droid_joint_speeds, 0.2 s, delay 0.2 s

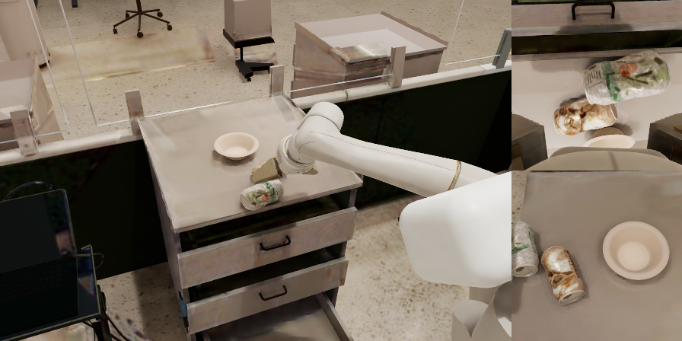R joints 11 17 38 64 -33 75 -129, 667 21 870, 51 5 -86, 3 100 8, 159. Camera -124 418 1554, 74 -30 -60, -38 -93 0

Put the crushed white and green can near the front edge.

[0.06, 0.07, -0.02, -0.09, -0.02, -0.02, -0.24, 0.03]
